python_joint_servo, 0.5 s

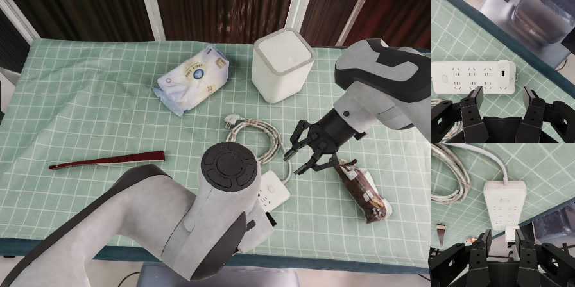R joints -23 21 13 -119 29 102 -13, 456 -206 140, -41 61 -68, -83 -55 0, 34. L joints -4 -14 -39 -149 -13 137 68, 314 -40 175, 0 0 -100, -56 83 0, 55. Camera 182 -33 863, 41 3 -91, 2 -100 -2
right.servo_j([-0.400, 0.362, 0.233, -2.069, 0.501, 1.777, -0.231])
right.gripper.move(0.034)
left.servo_j([-0.070, -0.243, -0.688, -2.597, -0.231, 2.399, 1.189])
left.gripper.move(0.055)

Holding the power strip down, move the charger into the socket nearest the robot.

finish()
